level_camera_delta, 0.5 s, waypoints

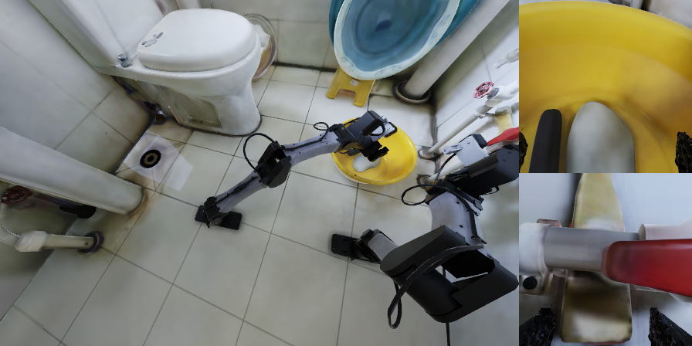R 631 453 228, 93 5 37, 3 -100 7, 60. L 410 614 395, 80 57 17, 28 -11 -95, 93. Camera 734, -9 90 43, 99 10 0

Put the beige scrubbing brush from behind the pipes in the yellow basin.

R503503501499500501500 L382375549500499500501
